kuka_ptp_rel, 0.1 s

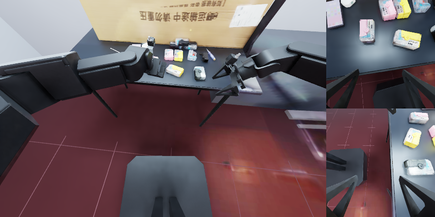R joints -68 56 82 -82 -62 56 27, 543 -220 77, 6 67 -74, 99 -10 -1, 99. L joints 65 -27 -82 101 67 56 -55, 634 77 77, 56 -16 -81, -27 -96 0, 99. Torso joints 120. Base. Camera 218 26 426, 50 -1 -87, 0 -100 1

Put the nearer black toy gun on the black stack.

SET_base({forward 4.9, left -0.5, turn_left 0.08})
